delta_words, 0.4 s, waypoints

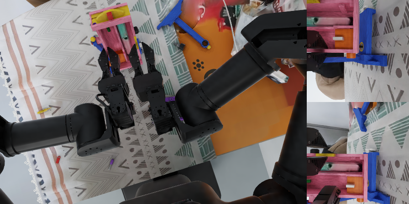R -37 629 163, -21 48 85, -97 2 -25, 19. L -145 668 159, -24 47 85, -96 0 -26, 7. Camera 808, 1 100 -1, 100 -1 0

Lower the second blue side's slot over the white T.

R left 4 up 6 near 5 ccw 1 tipleft 1 open 1 L tipaway 0 close 7
